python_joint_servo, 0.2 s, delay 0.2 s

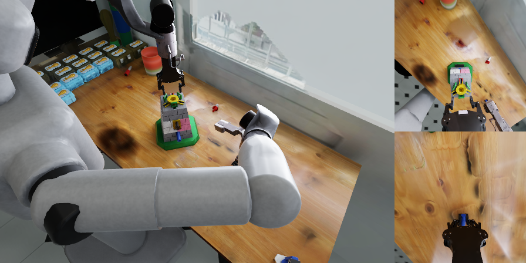R joints 93 46 -124 -79 33 29 52, 454 -291 11, 0 5 -100, 99 -12 0, 14. L joints -132 7 129 -84 125 -19 70, 406 14 254, 0 0 -100, 83 -56 0, 51. Camera 49 -447 735, 45 43 -78, 69 -73 0
right.servo_j([1.632, 0.798, -2.168, -1.375, 0.583, 0.504, 0.906])
right.gripper.move(0.014)
left.servo_j([-2.305, 0.117, 2.246, -1.467, 2.181, -0.335, 1.220])
left.gripper.move(0.051)

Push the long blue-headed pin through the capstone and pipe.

right.servo_j([1.731, 0.828, -2.135, -1.360, 0.660, 0.527, 1.042])
right.gripper.move(0.000)
left.gripper.move(0.052)
